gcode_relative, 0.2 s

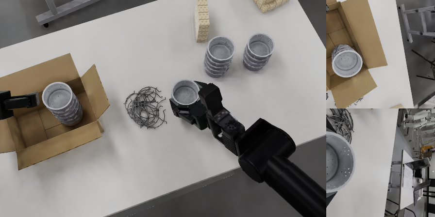R 555 -128 66, 84 34 -42, 38 -93 0, 77. L 581 268 243, 42 -39 -82, -33 -91 26, 107. Camera 152 48 1105, 34 -10 -94, -28 -96 0

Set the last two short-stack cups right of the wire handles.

T1 G91 G1 X3.9 Y-4.1 Z-0.7 A0.1 B0.0 C-0.1 S65.7
